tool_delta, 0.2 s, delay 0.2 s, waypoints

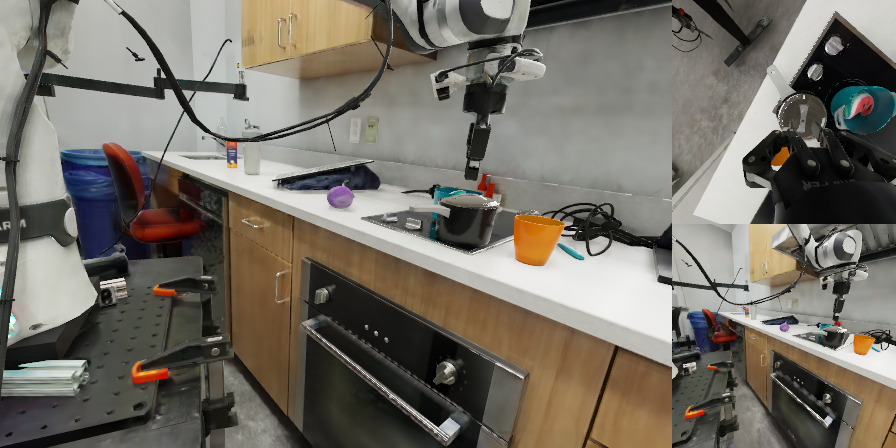R 273 60 659, -2 100 0, 31 0 95, 36. Camera 201, 2 26 96, 100 -6 0

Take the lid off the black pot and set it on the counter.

R497505537500499506498
